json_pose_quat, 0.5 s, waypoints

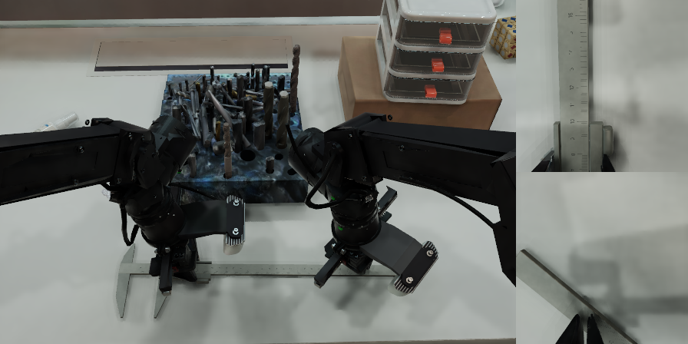R 315 -157 17, 1 -19 -98, -70 70 -14, 5. L 325 80 14, -3 -29 -96, -100 5 1, 29. Camera -124 13 718, 66 -4 -75, -5 -100 1
{"right": {"position": [0.315, -0.157, 0.017], "rotation": [0.032, 0.375, -0.922, 0.090], "gripper": 0.005}, "left": {"position": [0.325, 0.080, 0.014], "rotation": [0.111, 0.683, -0.715, 0.098], "gripper": 0.029}}

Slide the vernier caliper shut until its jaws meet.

{"right": {"position": [0.316, -0.164, 0.009], "rotation": [0.030, 0.376, -0.922, 0.088], "gripper": 0.004}, "left": {"position": [0.326, 0.104, 0.014], "rotation": [0.111, 0.684, -0.714, 0.099], "gripper": 0.018}}
